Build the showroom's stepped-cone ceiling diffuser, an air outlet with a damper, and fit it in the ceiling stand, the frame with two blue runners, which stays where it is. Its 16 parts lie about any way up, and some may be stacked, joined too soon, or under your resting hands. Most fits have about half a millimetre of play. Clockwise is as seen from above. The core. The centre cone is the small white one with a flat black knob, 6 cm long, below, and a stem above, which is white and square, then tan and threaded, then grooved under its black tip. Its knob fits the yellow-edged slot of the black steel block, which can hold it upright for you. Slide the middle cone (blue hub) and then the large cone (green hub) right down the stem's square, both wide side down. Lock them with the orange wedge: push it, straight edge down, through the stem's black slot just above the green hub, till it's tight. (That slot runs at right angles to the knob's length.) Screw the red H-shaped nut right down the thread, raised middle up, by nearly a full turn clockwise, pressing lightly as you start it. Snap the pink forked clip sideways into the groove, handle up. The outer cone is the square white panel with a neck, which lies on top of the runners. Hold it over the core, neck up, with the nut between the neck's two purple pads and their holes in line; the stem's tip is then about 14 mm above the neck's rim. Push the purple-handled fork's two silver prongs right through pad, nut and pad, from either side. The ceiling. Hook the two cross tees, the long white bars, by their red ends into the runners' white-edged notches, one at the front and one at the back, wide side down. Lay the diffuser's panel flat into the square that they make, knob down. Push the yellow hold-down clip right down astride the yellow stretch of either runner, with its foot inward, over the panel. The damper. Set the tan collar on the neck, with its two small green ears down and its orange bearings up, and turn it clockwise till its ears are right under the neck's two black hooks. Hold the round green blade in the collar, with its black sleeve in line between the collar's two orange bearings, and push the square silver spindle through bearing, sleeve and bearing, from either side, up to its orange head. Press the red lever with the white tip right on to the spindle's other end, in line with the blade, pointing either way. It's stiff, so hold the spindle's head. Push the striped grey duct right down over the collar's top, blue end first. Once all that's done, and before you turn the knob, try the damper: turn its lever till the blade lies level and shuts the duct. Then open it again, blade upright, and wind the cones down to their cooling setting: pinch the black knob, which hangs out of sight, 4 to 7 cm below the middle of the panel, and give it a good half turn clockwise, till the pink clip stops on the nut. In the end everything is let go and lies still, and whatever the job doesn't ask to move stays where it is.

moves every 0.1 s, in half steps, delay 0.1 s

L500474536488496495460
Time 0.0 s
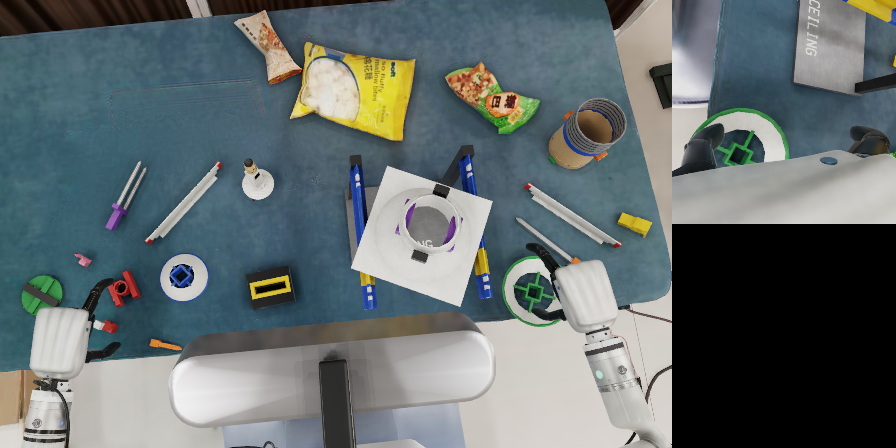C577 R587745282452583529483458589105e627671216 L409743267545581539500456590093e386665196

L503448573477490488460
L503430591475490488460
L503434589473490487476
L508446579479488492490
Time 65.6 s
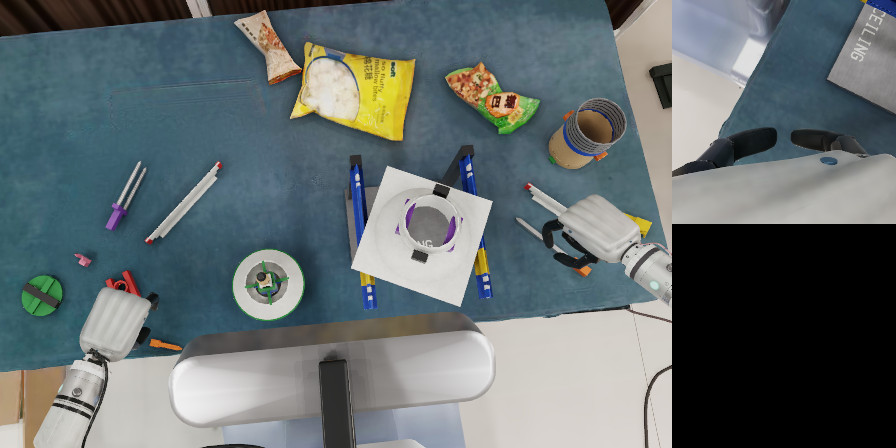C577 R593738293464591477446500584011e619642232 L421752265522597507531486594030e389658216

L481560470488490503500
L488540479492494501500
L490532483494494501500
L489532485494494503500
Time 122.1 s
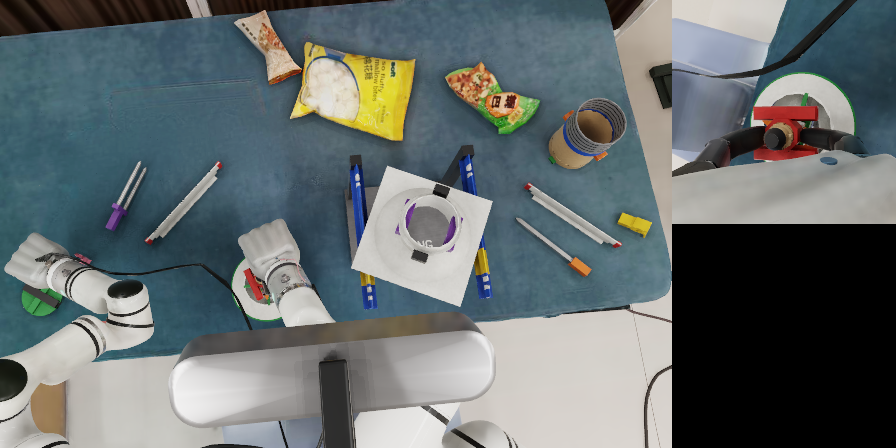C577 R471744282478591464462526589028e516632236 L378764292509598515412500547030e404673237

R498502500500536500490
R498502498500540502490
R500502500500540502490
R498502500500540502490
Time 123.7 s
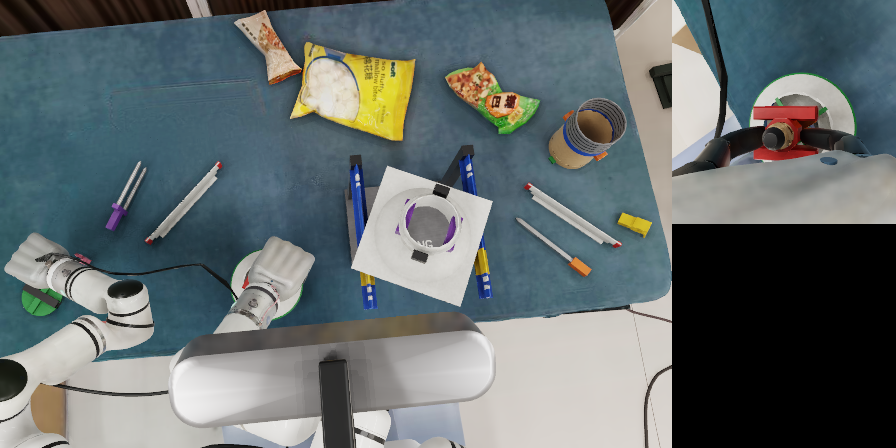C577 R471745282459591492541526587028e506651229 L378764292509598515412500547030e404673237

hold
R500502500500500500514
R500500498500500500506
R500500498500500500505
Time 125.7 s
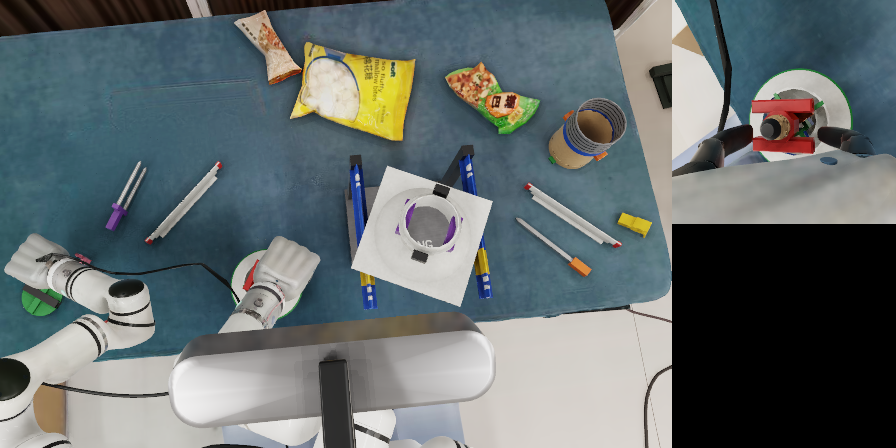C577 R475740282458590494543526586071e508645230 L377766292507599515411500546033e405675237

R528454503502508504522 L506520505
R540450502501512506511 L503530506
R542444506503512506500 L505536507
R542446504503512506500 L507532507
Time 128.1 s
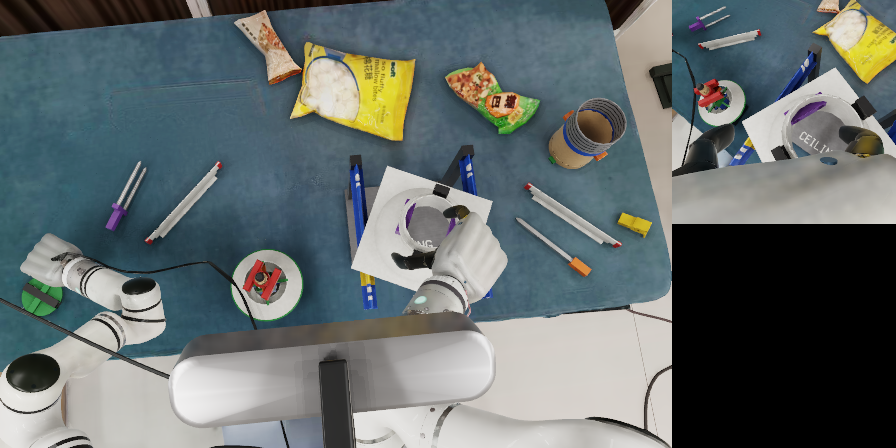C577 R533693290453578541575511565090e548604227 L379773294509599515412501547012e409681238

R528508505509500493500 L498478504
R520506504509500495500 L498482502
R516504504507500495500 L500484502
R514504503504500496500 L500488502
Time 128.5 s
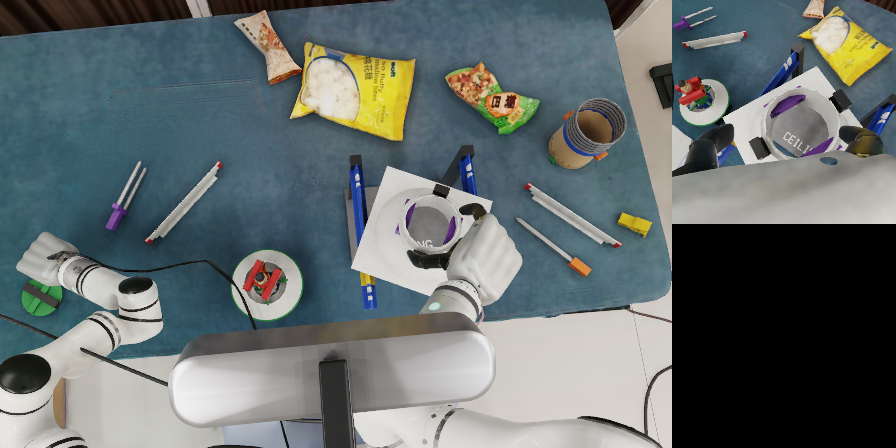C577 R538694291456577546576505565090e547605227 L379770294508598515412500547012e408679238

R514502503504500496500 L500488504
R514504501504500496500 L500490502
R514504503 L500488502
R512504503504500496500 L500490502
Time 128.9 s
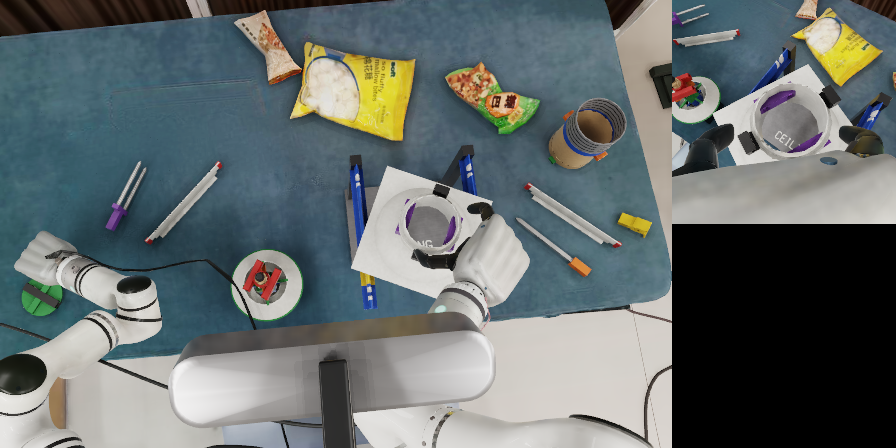C577 R540695291457577548576501565090e545605228 L379769294509598515412500547011e408678238

R506502503 L498492502
L500496502
hold
hold
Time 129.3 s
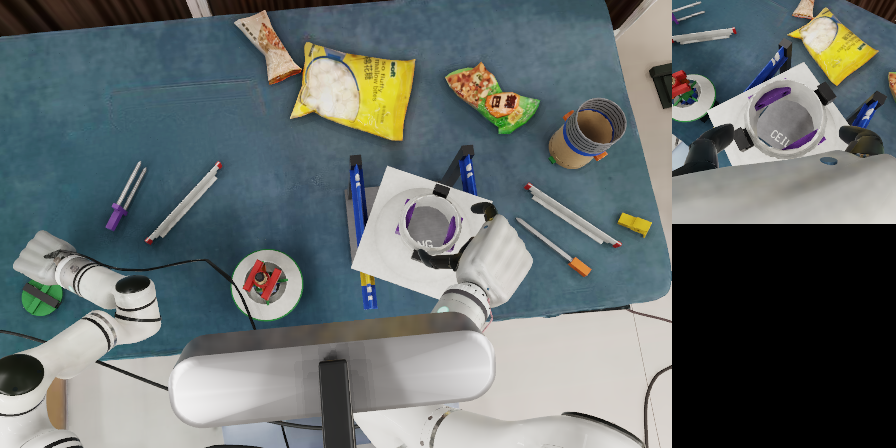C577 R541695291458577549576500565090e545606228 L379768294508598515412500547011e407674238

L503452506495512508494
L509408509488526515494
L505382515490532519494
L503382512490530519494
L503382512488530519494
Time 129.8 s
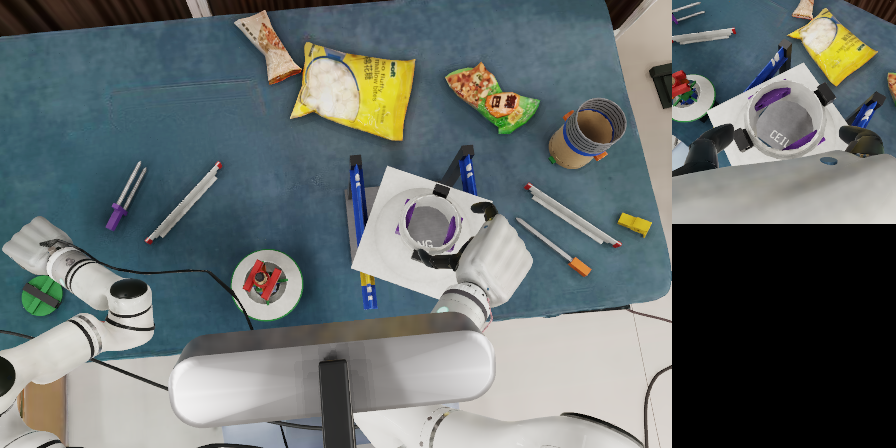C577 R541695291458577549576500565090e544606228 L381748295499600505424496564011e404661238

L505382513488530517494
L505382513488530517494
L507382515490532517494
L509382515490532517494
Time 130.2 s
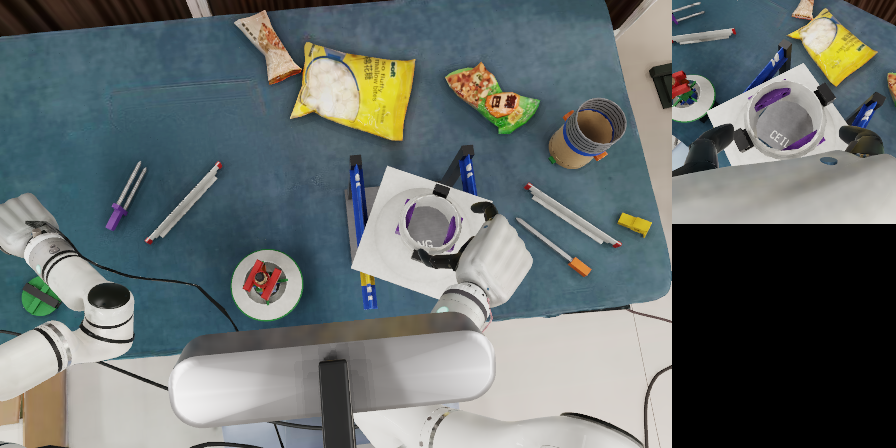C577 R541695291458577549576500565090e544606228 L383726297487599496441495581011e403642233

L509384513490530517494
L515394512492530517494
L521406510494532518494
L531426507496532518494
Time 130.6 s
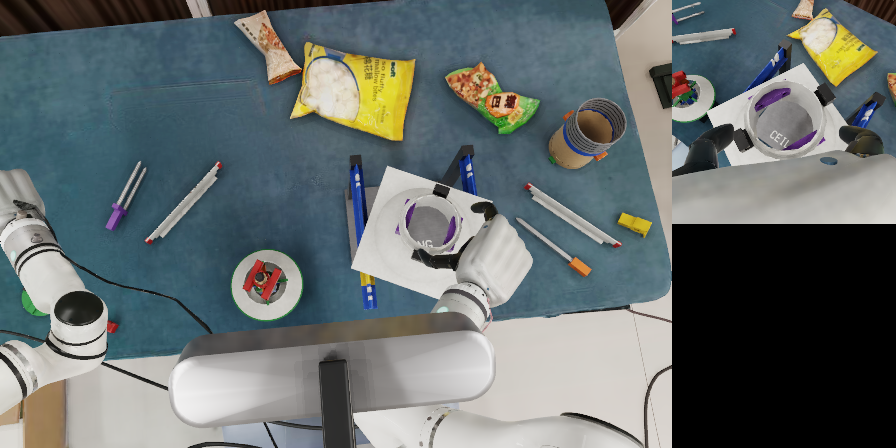C577 R541695291458577549576500565090e544606228 L386705299472596493461496592011e405627225

L537438508500532520494
L544454506502532522494
L548464505502530522494
L550474505504530522494
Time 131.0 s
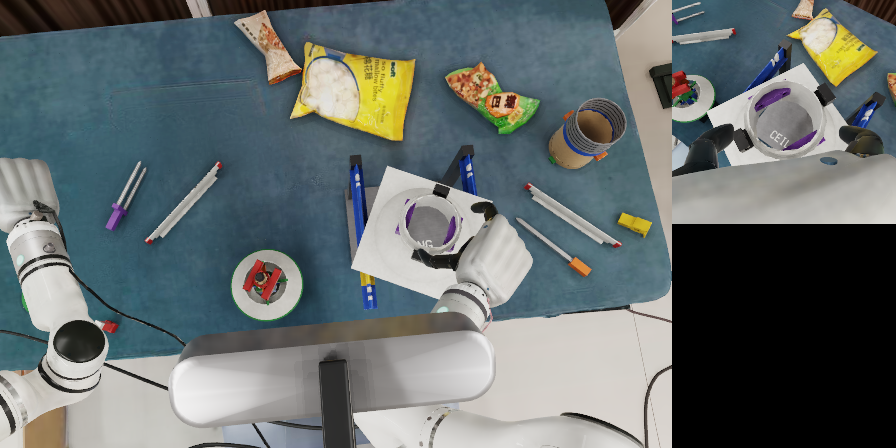C577 R541695291458577549576500565090e544606228 L395695300458591501484492598011e406622221

L549480509506532523494
L550492521506532523494
L547500533506530523494
L551504535506530521494
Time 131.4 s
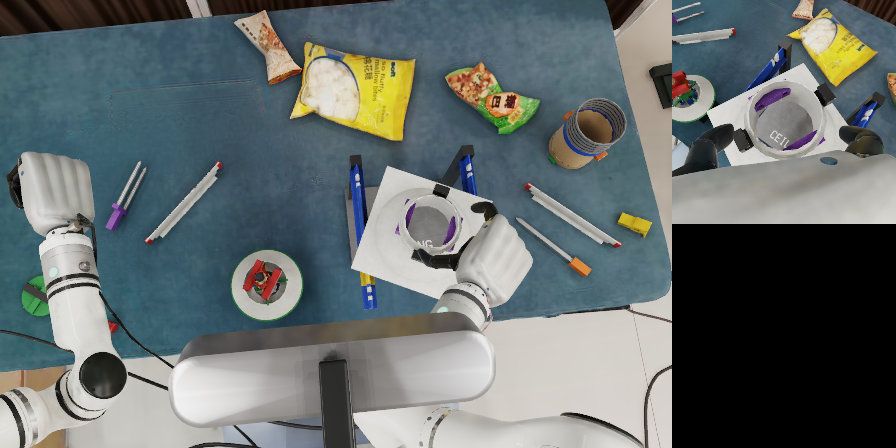C577 R541695291458577549576500565090e544606228 L405692305445582516508486599011e406624224

L551504533506530521494
L552506525506530523494
L552506521508530523494
L553506515506530521494
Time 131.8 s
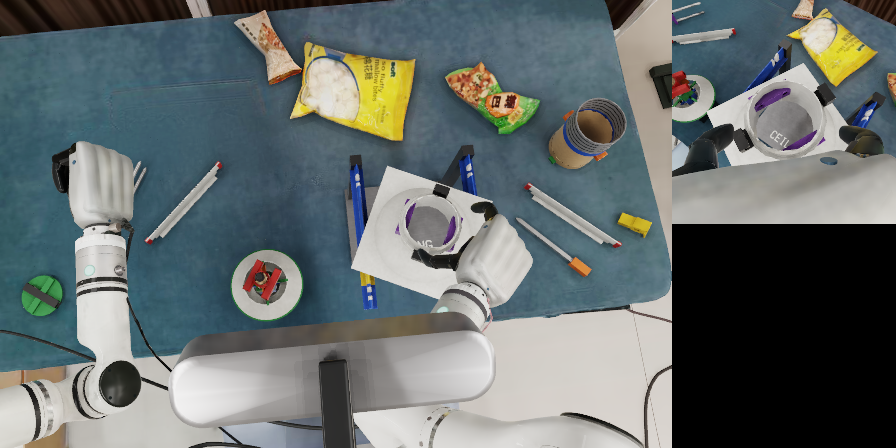C577 R541695291458577549576500565090e544606228 L415692311437570534532484593011e405630229

L553506511506530521494
L554504507506530521494
L552506501506530521494
L553506495508530523494
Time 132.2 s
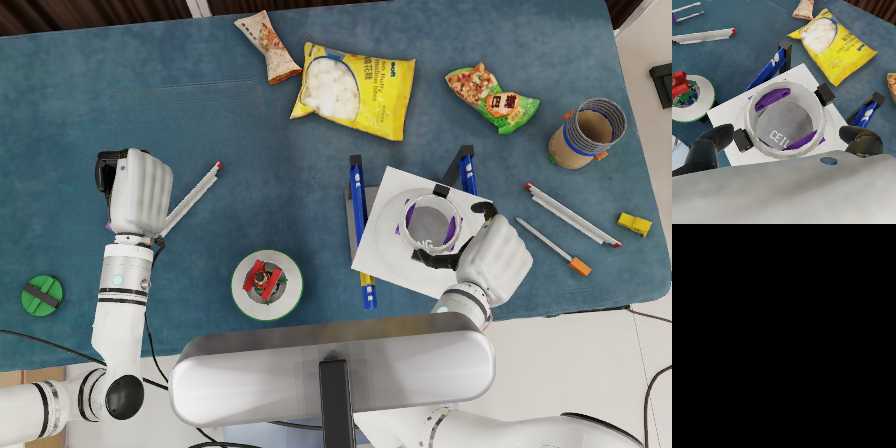C577 R541695291458577549576500565090e544606228 L427692313437558551554486583011e404635231

L555508491508530523494
L558510486508530521494
L560512482508530521494
L561520474506526519494
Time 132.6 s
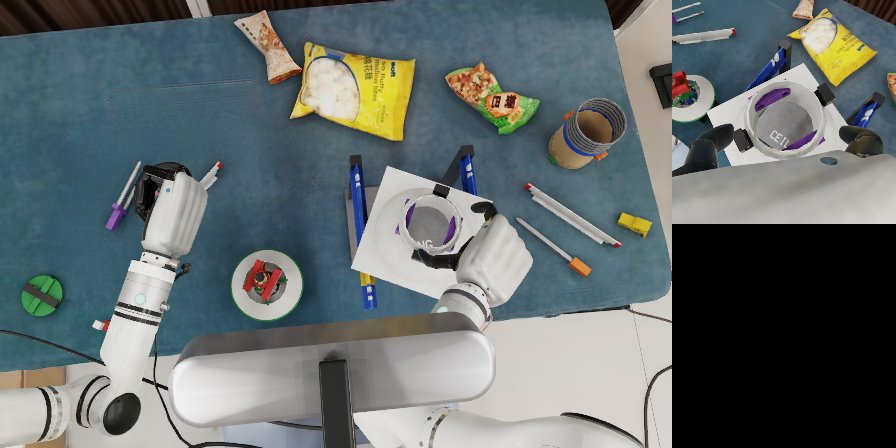C577 R541695291458577549576500565090e544606228 L439693310441544568572492568011e403640233

L559526468506524517494
L547524472505518511494
L541528470503516508494
L544532462505514511494
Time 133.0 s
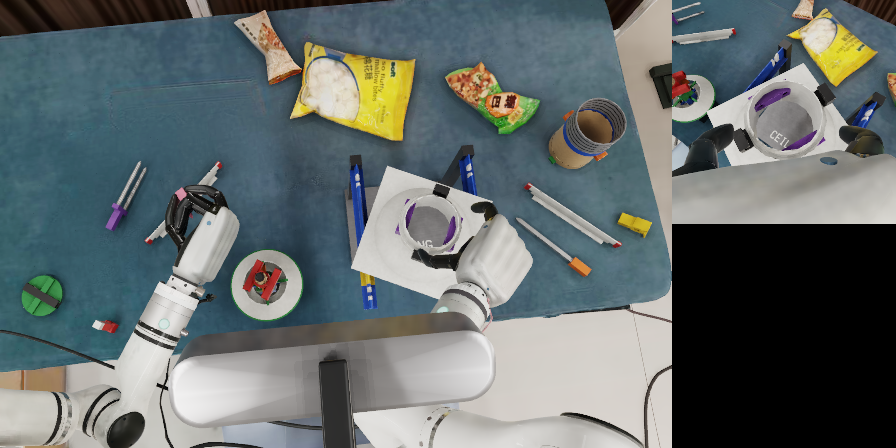C577 R541695291458577549576500565090e544606228 L449697305447535578582497557011e403648236

L550538457505516511494
L535528471502510502494
L524540484504508502494
L523556488508510505494
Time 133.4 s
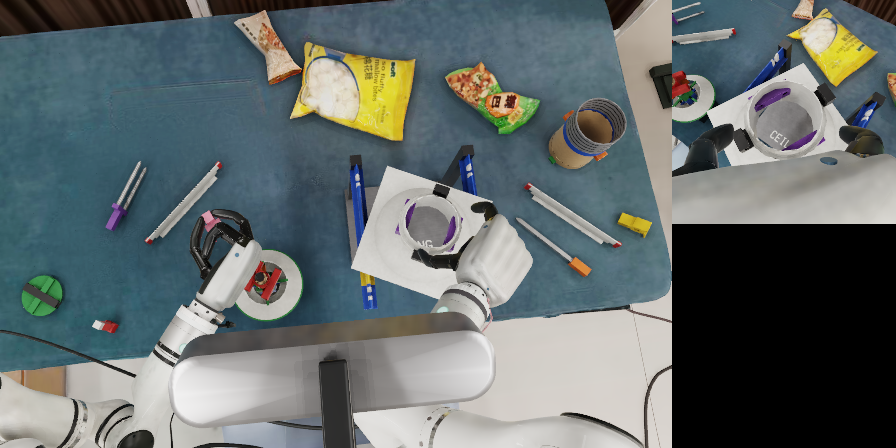C577 R541695291458577549576500565090e544606228 L457705299453527584587500549011e404660238

L530572485505512507494
L519542490504506504494
L515544489504504500494
L517558490506506501494
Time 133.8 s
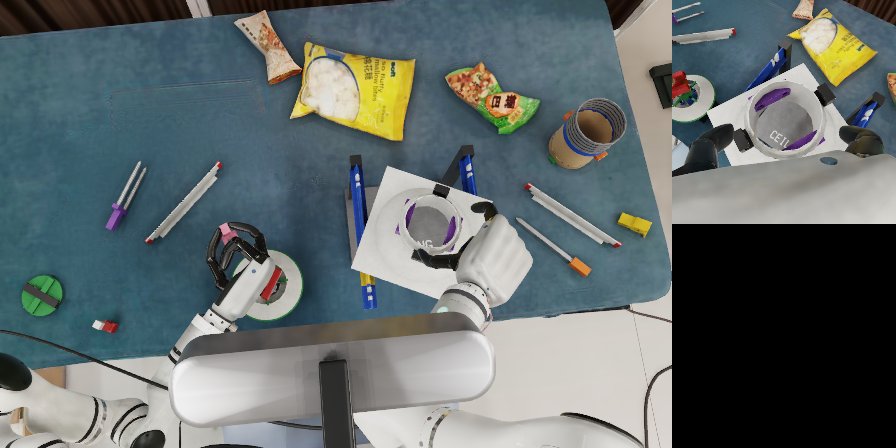C577 R541695291458577549576500565090e544606228 L460713297456523587589500545011e405670238

L519576486506506503494e524574498
L515546489
L513542491502504500494
L509542495
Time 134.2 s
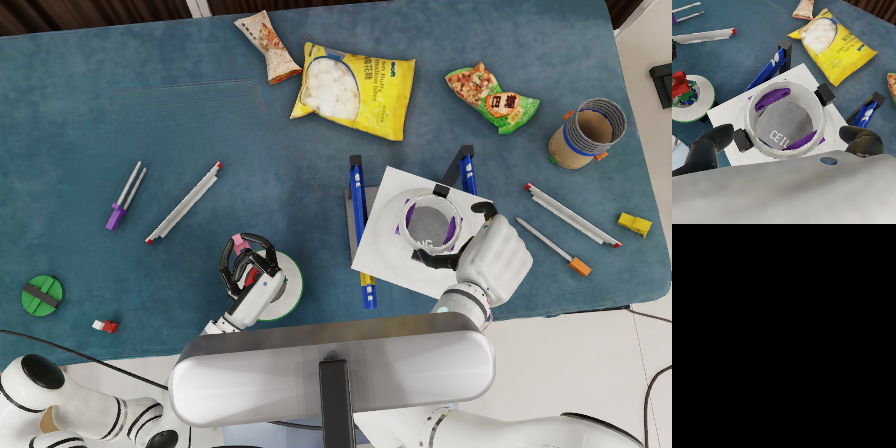C577 R541695291458577549576500565090e544606228 L463724295458519589591500542011e409681237

L509546493502504500494
L509536493
L507526495502502500494
L504522496
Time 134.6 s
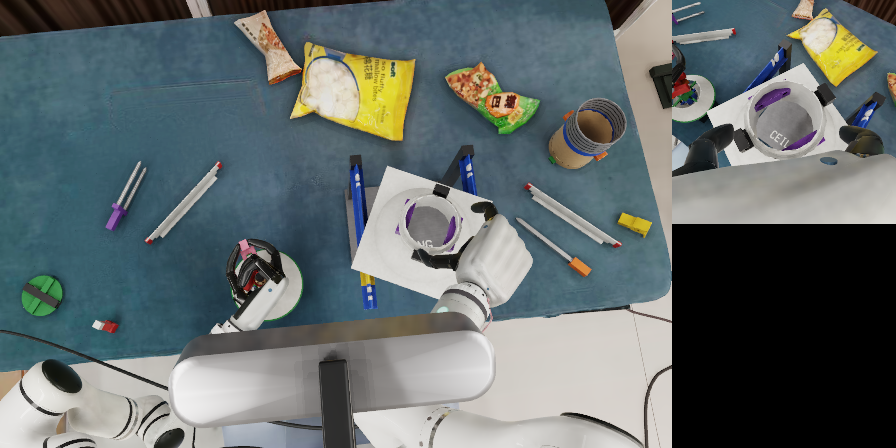C577 R541695291458577549576500565090e544606228 L465732295460517590591500541011e411688236

L502520496
L500518498
L500516498
L500516498
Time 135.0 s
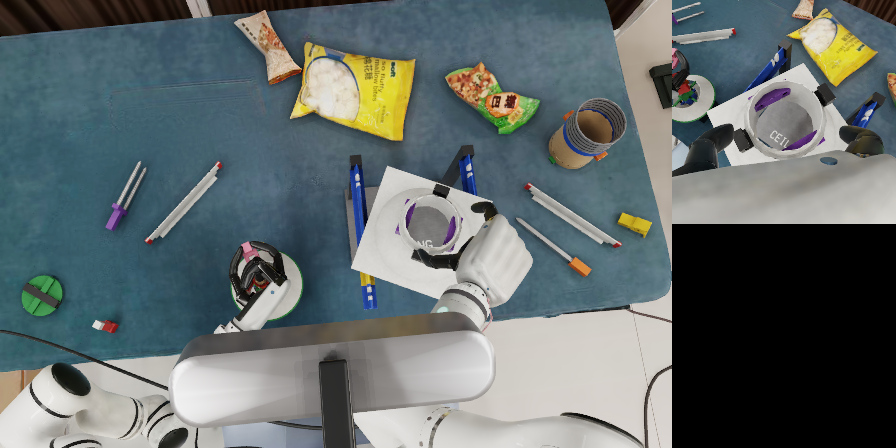C577 R541695291458577549576500565090e544606228 L465735295460517590591500541011e412690235

L500516498
L500514498
L500508498
L502504498
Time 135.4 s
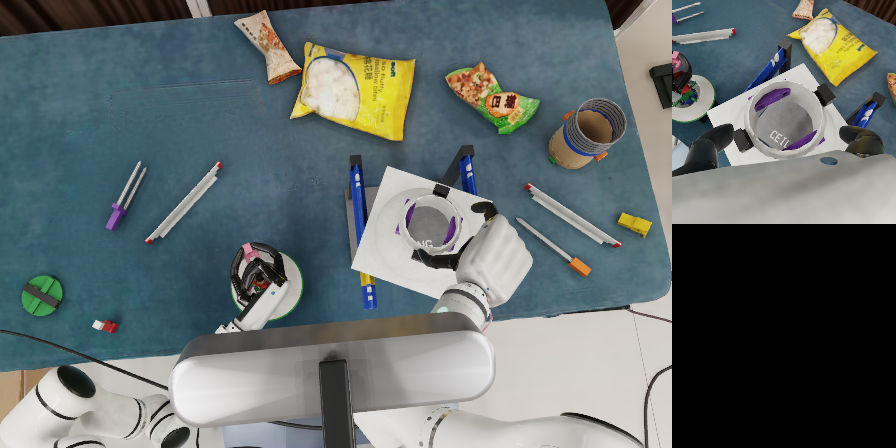C577 R541695291458577549576500565090e544606228 L465737294460517590591500541011e413692234

L500502498
hold
L503498494500502502494
L503496492500504502494
L505498490
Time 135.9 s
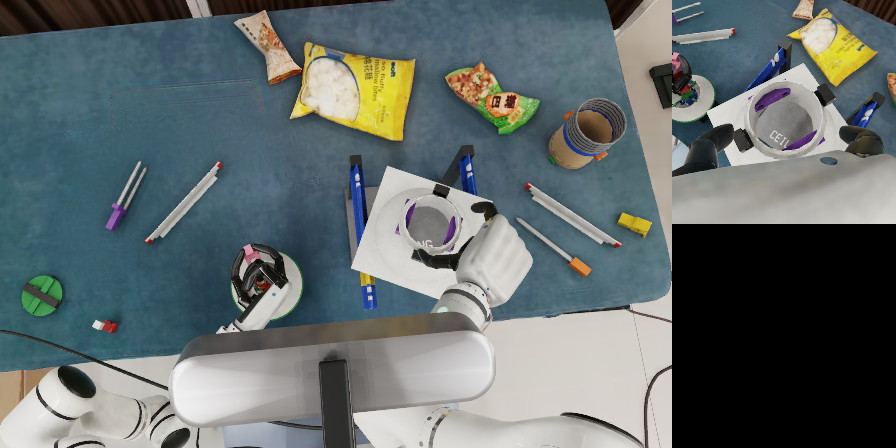C577 R541695291458577549576500565090e544606228 L465737293461517591592500539011e413692234

L505498488
L507498487
L506502484
L503502490
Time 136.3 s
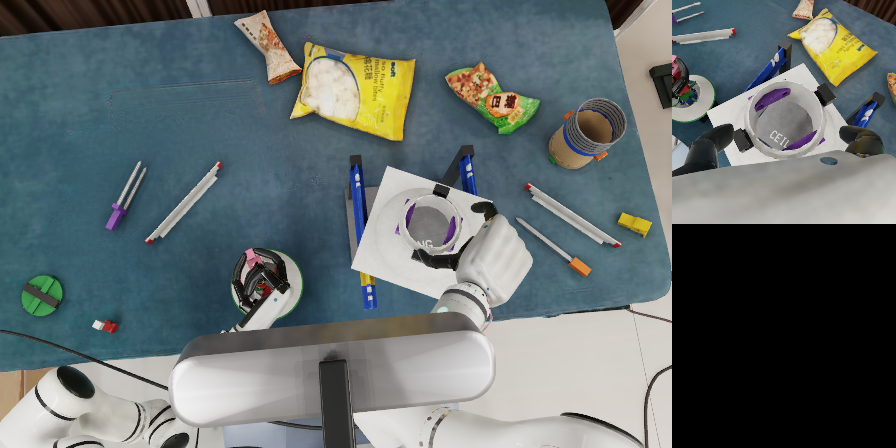C577 R541695291458577549576500565090e544606228 L466737291461517591592500539011e412692234

L503502490
L505500488
L505502488
L505502490
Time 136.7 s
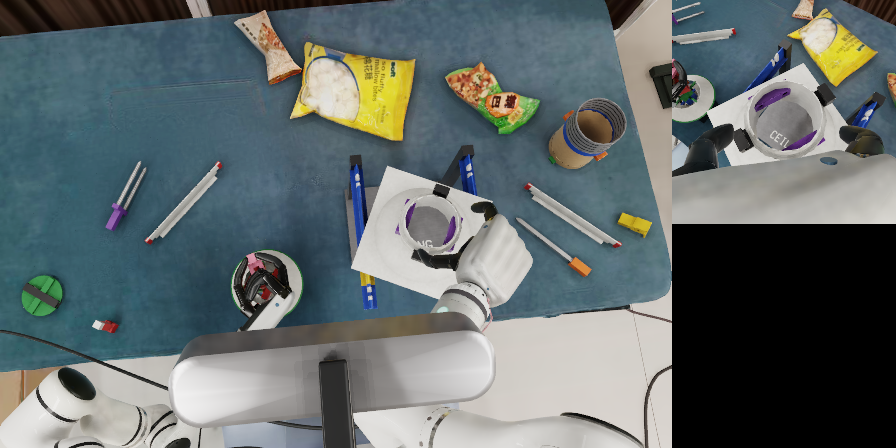C577 R541695291458577549576500565090e544606228 L467737290461517591592500539011e413693233

L505502488
L505502486
L505504486
L507504487
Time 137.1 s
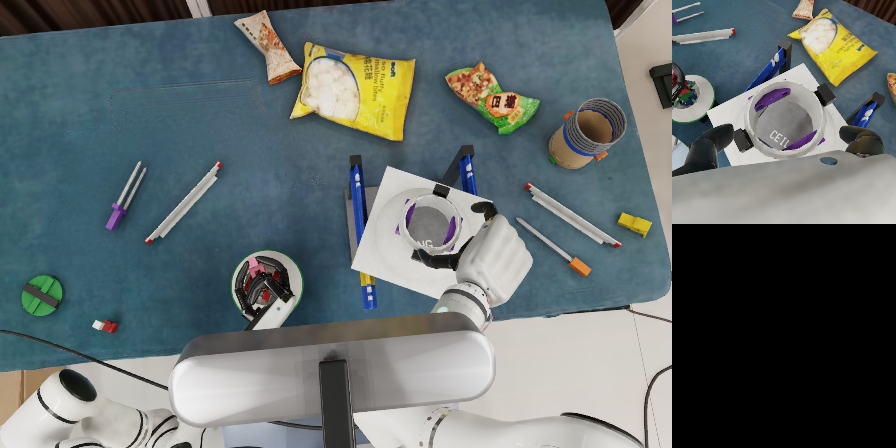C577 R541695291458577549576500565090e544606228 L467736288461516591592500539011e413694233

L507504487
L507504489
L507504493
L505504494
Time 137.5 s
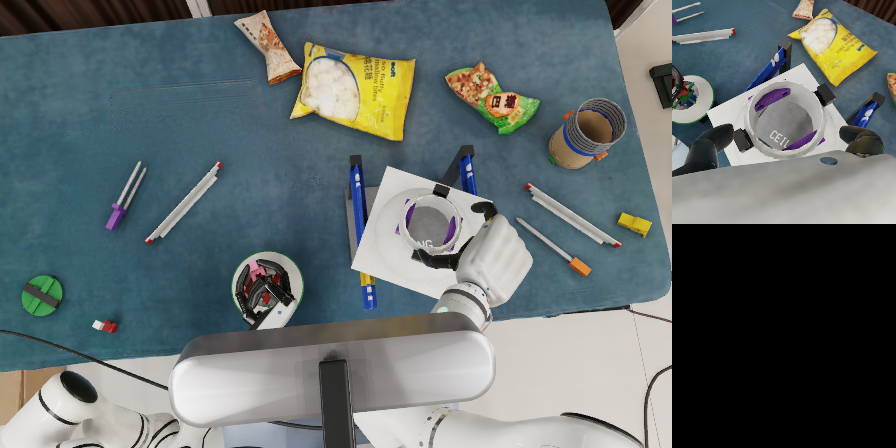C577 R541695291458577549576500565090e544606228 L468736287461516591592500540011e413694233

L505504494
L505504494
L504504496
L504504496
L504504496
L504504496
L504504496
L502502498
L500500500500500500494
L498500502500500500514
L498500500500500500505
L500500500
hold
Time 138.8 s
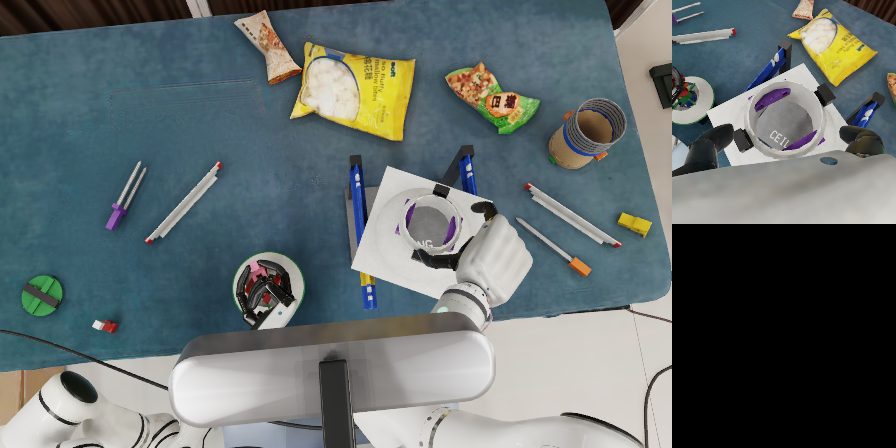C577 R541695291458577549576500565090e544606228 L468737287461517591592500539012e413694233

hold
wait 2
L500498500500500500520
L500498500502500500520
L498498502502500500510
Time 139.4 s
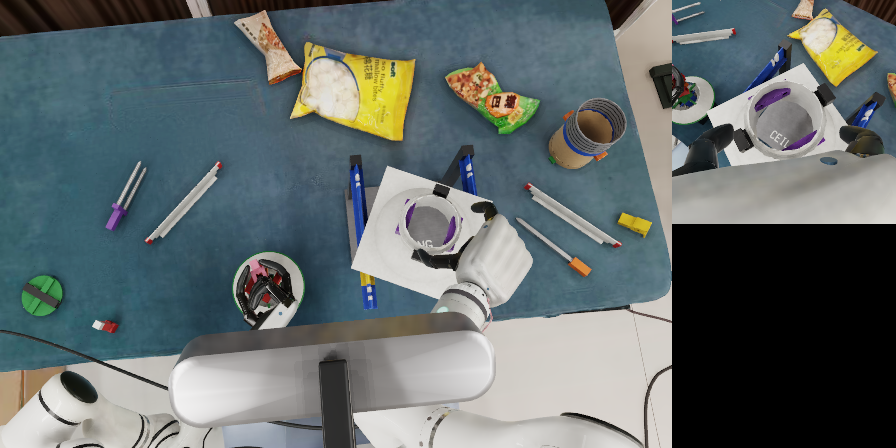C577 R541695291458577549576500565090e544606228 L468736287462517591592500539023e413694232

L496500502
L496500502
L496498502
L496480502
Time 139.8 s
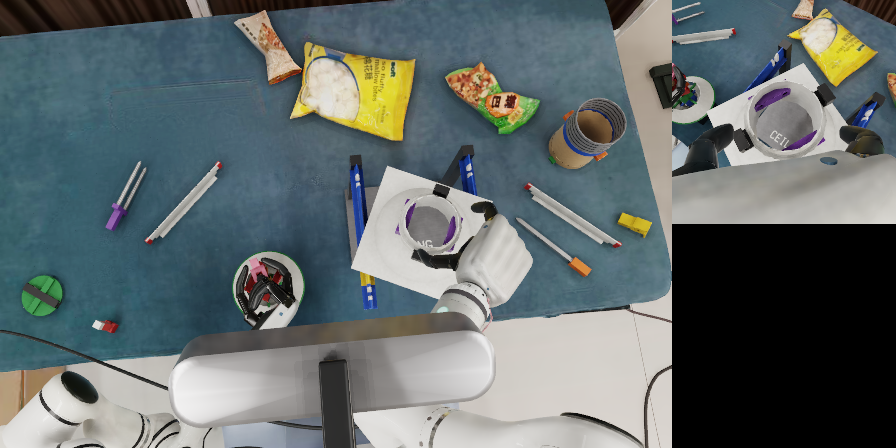C577 R541695291458577549576500565090e544606228 L468736287462517591592500539023e412693233

L496464502
L496454504
L493454505
L493472505
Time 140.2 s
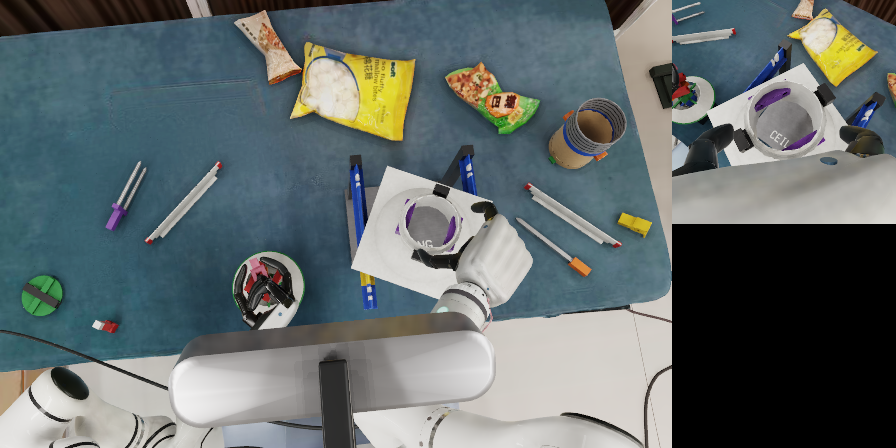C577 R541695291458577549576500565090e544606228 L469729286462517591592500539023e411690234

L493488505
L496496504
L498496504
L498496504
L498498504
L496498504
L496498502
L496498502
L498498502
L496498502
L496498502
L496498502
L496498504
L496498504
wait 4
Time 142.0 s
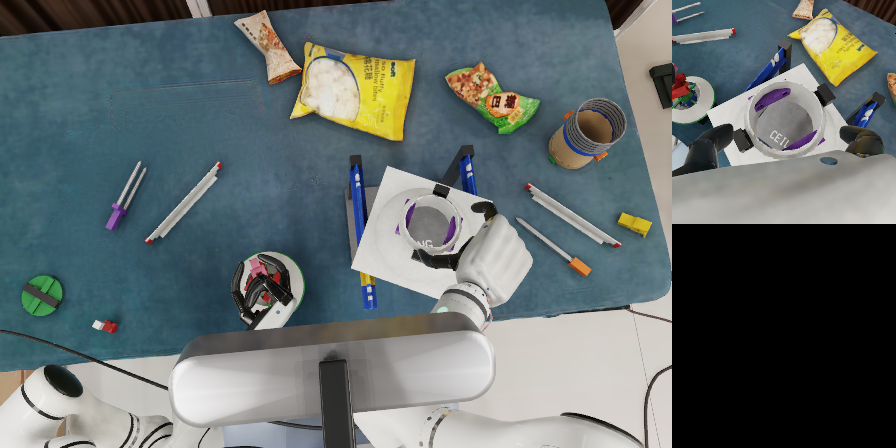C577 R541695291458577549576500565091e544606228 L468728287461516591592500539023e410688235

hold
hold
L495496530490492499531
L490492557480486496531
L490490559480488496518
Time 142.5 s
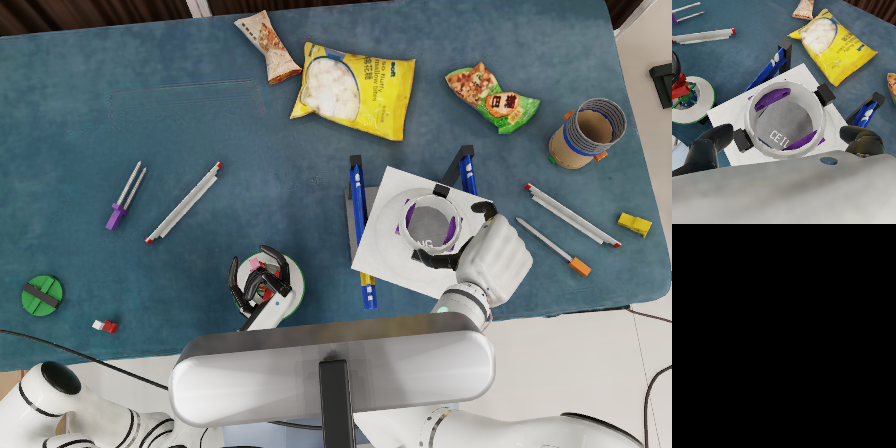C577 R541695291458577549576500565091e544606228 L467727293457523587590501544049e410684237

L490492561480488498506
L489490567476486498500
L492488562480486498500
L490490559480486498500
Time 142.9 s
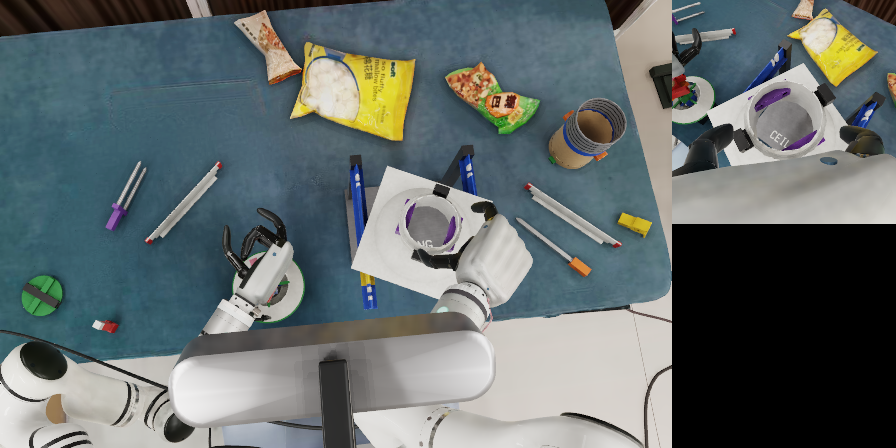C577 R541695291458577549576500565091e544606228 L464725306449537578585507552051e412672243

L490492565478486496500
L490488561482488498500
L490488561480488498500
L489490567476486498500
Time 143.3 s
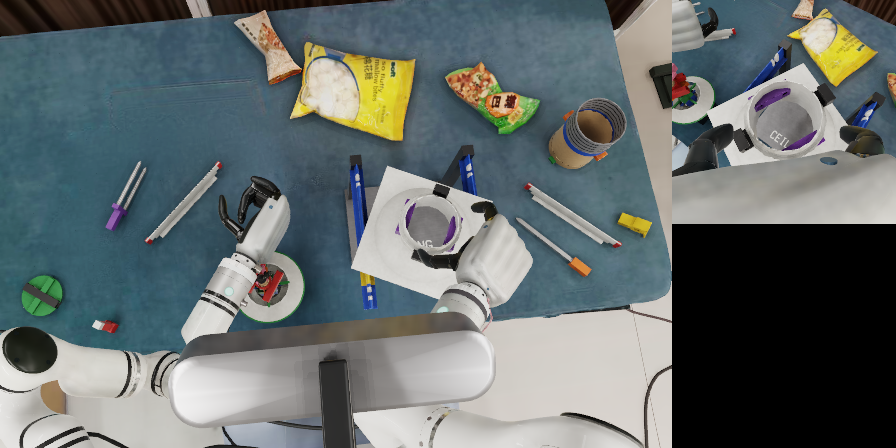C577 R541695291458577549576500565091e544606228 L462725318443550565580513559051e415660247

L490486563482486498500
L492488562480486496500
L492492565476484496500
L492486558482488496500
